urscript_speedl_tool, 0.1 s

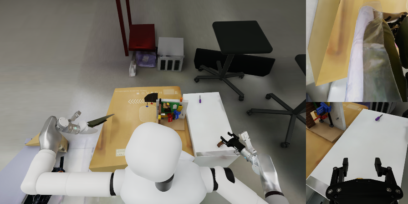R 447 1106 490, -46 36 81, 87 1 49, 52. L -406 1137 527, 47 86 21, 83 -51 23, 70. Camera 1250, -1 83 56, 100 1 0

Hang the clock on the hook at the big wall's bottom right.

speedl(in_tool([-0.007, 0.024, -0.039, -0.07, -0.08, 0.06]), a=5) # right
rq_move(64) # right
speedl(in_tool([0.000, 0.000, 0.000, 0.00, 0.00, 0.00]), a=5) # left
rq_move(0) # left
